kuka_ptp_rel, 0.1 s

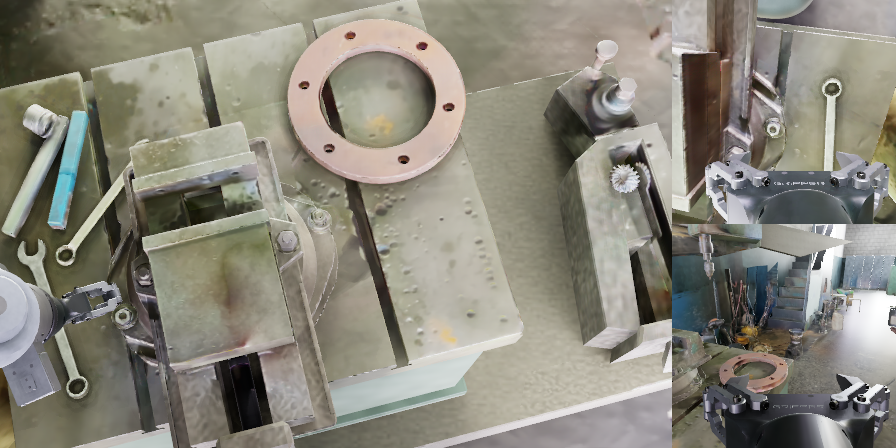R joints -104 67 100 116 31 -27 -72, 304 -463 277, 90 36 -25, 38 -93 2, 102. L joints 124 21 -67 -116 27 -27 48, 428 285 105, 22 -10 -97, -13 98 -13, 102. Camera 97 35 1199, 32 -8 -94, -25 -97 0

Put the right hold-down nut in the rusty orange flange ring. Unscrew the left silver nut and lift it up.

L: PTP_REL {A1 -0.24, A2 1.48, A3 0.74, A4 0.05, A5 1.14, A6 -0.74, A7 0.25}
